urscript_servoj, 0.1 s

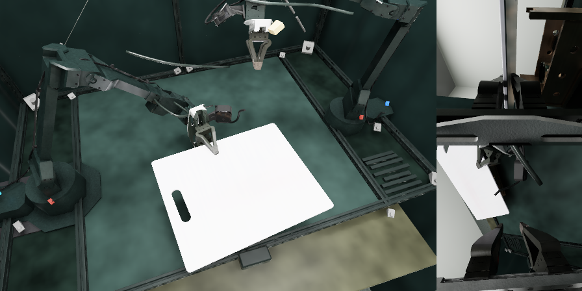R joints -30 1 -7 34 103 -2, 55 -123 276, -52 19 -83, 78 -28 -55, 32. L joints 18 30 19 -90 97 46, -86 35 147, -97 -21 9, -9 1 -100, 6. Camera -461 150 705, 56 -19 -81, -31 -95 1
servoj([-0.5280, 0.0098, -0.1179, 0.5883, 1.7892, -0.0406]) # right
rq_move(106) # right
servoj([0.3180, 0.5262, 0.3262, -1.5727, 1.6967, 0.8104]) # left
rq_move(227) # left

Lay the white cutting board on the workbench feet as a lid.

rq_move(103) # right
servoj([0.2995, 0.5253, 0.3122, -1.5734, 1.7100, 0.8305]) # left
rq_move(255) # left
